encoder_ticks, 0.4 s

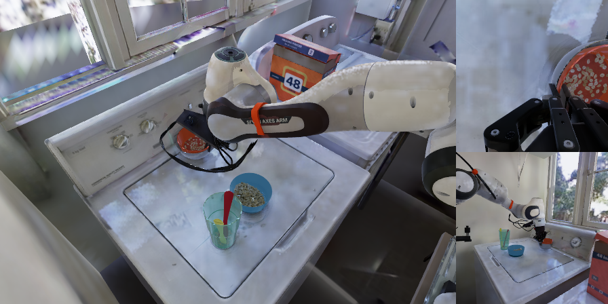R joints 21 41 -14 -75 10 129 84, 783 146 55, 22 4 -97, 96 17 22, 9. Camera 321 531 660, 48 -49 -72, -71 -70 0
2282,2514,1890,1191,2166,3514,3008,9

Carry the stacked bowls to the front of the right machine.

2282,2424,1877,1112,2154,3500,2991,0
